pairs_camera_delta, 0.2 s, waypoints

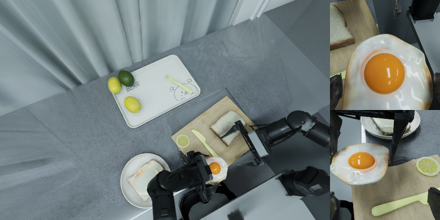R 229 142 620, -76 50 41, -39 -86 32, 99. L 159 210 620, 78 3 63, 29 87 -39, 89. Camera 763, 0 -35 -94

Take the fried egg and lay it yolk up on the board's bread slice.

R: rotation rx=-0.1 ry=+0.0 rz=+0.0 grip=+1 | L: position x=-4 y=-25 z=+9 rotation rx=+3.0 ry=-2.4 rz=-4.5 grip=-3
